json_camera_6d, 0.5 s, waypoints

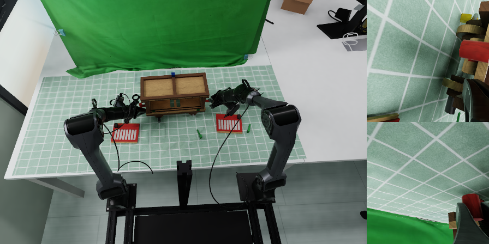R 148 -116 1069, -46 -1 89, -68 65 -34, 15. L -199 -57 1042, 69 -12 72, 48 -67 -57, 0. Camera 951, 1 -48 -88
{"right": {"position": [0.148, -0.116, 1.069], "rotation": [0.571, 0.762, 0.306, -0.680, 0.648, -0.343], "gripper": 0.015}, "left": {"position": [-0.199, -0.057, 1.042], "rotation": [-0.549, -0.733, 0.403, 0.479, -0.670, -0.567], "gripper": 0.000}}

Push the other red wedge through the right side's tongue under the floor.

{"right": {"position": [0.145, -0.118, 1.068], "rotation": [0.604, 0.732, 0.316, -0.641, 0.681, -0.355], "gripper": 0.000}, "left": {"position": [-0.198, -0.057, 1.042], "rotation": [-0.539, -0.739, 0.404, 0.484, -0.664, -0.570], "gripper": 0.000}}
